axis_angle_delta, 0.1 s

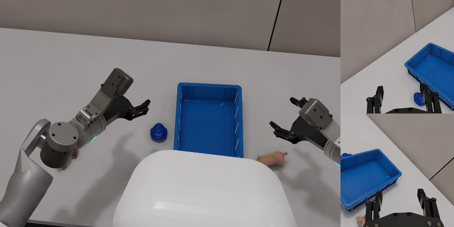R 530 -155 213, 67 65 -35, 74 -55 38, 65. L 526 194 227, 83 -40 -39, -50 -84 -21, 68. Camera -99 17 1132, 54 8 -84, 15 -99 0

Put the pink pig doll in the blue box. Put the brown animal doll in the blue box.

right position: 0.0 -0.4 -0.7; rotation: -0.78 0.17 0.60 5.6; gripper: 6.4
left position: -0.9 1.9 -0.9; rotation: 0.46 0.88 0.10 3.9; gripper: 6.3
